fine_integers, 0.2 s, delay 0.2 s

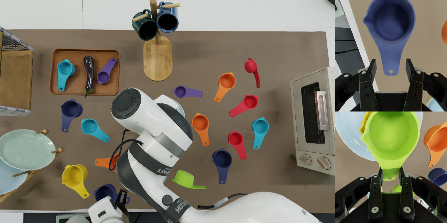R 444 -2 101, -20 -22 -95, 11 -97 20, 34. L 189 176 55, 2 15 -99, 97 -26 -2, 54. Camera 461 -5 753, 11 0 -99, 0 -100 0
44443,-194,10092,29089,1335,-3149,3409,18899,17600,5463,-24040,-18455,-1693,5379

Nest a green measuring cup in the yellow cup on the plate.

44682,44,8536,29164,1363,-3155,0,18884,18015,4522,-24110,-18528,-1838,5321
